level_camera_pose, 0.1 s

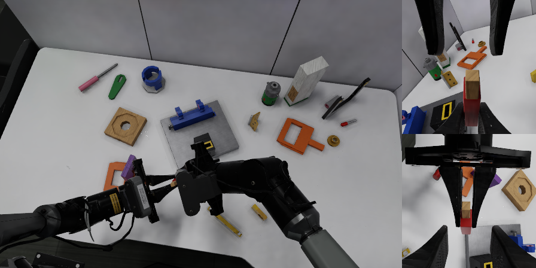R -30 642 161, -59 79 17, -28 -40 87, 36. L -61 700 174, 88 26 39, 27 40 -88, 11. Camera 870, 0 92 38, 100 0 0
R492661290441579517472460587036 L485675293588526539527540412011

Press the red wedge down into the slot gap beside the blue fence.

R492661290440579517472460587035 L485675293588526540527540413000
